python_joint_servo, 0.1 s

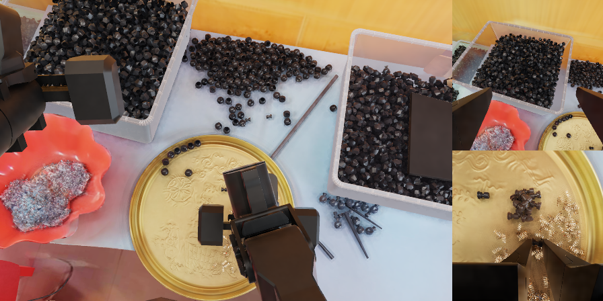R joints 28 88 43 -26 6 17, 279 -22 23, 34 6 -94, 17 -99 -1, 8. L joints 16 73 84 -52 1 2, 341 243 316, 73 19 -65, 24 -97 -1, 86. Camera 166 6 657, 34 7 -94, 20 -98 0
right.servo_j([0.493, 1.534, 0.759, -0.456, 0.104, 0.303])
right.gripper.move(0.008)
left.servo_j([0.278, 1.275, 1.461, -0.900, 0.018, 0.026])
left.gripper.move(0.086)

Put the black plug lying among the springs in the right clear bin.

right.servo_j([0.492, 1.537, 0.758, -0.454, 0.103, 0.300])
right.gripper.move(0.002)
